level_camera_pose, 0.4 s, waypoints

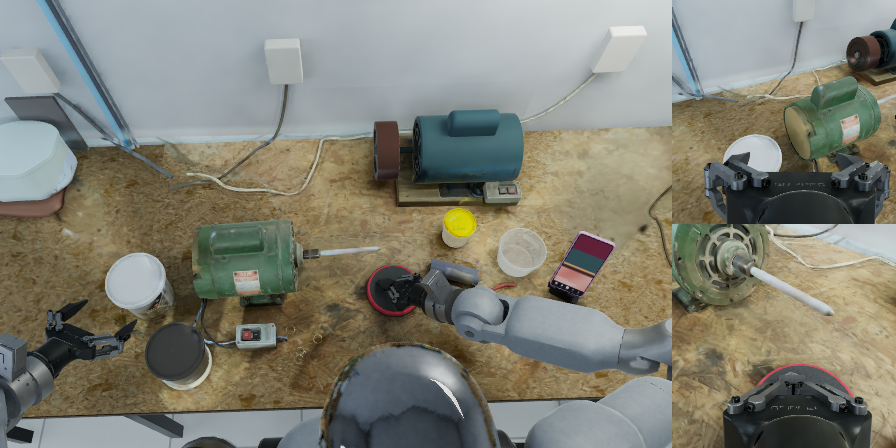R 76 1188 488, -59 64 50, 65 0 76, 0. L -420 930 332, 28 60 75, 93 1 -36, 102. Camera 1210, -2 88 48, 100 2 0
R519797372441564550565500576000 L395732333528560575593501464102

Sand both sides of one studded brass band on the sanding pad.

R516793369441564550565500576035
